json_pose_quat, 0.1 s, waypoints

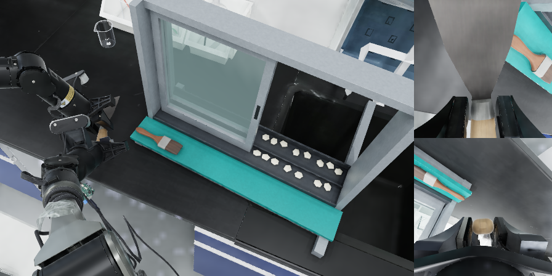R 259 -77 124, 68 20 -70, -51 82 -26, 26. L 305 -47 121, 21 -37 -91, 47 -78 42, 19. Camera -34 -440 817, 51 18 -84, 39 -92 4
{"right": {"position": [0.259, -0.077, 0.124], "rotation": [0.387, -0.303, 0.871, -0.017], "gripper": 0.026}, "left": {"position": [0.305, -0.047, 0.121], "rotation": [0.209, 0.941, 0.261, 0.051], "gripper": 0.019}}

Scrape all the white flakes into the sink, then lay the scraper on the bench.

{"right": {"position": [0.258, -0.077, 0.123], "rotation": [0.386, -0.302, 0.871, -0.022], "gripper": 0.000}, "left": {"rotation": [0.207, 0.941, 0.263, 0.050], "gripper": 0.056}}
